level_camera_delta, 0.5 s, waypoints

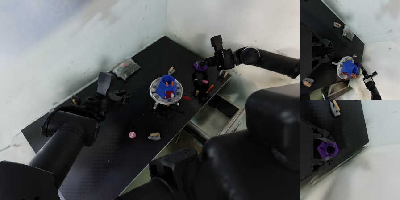R 333 724 771, -27 71 65, 92 0 38, 57. L -104 602 432, 38 58 72, 88 -1 -47, 17. Camera 767, 1 83 56, 100 -1 0

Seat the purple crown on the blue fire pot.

R498506506500500499458 L501500500500500500501
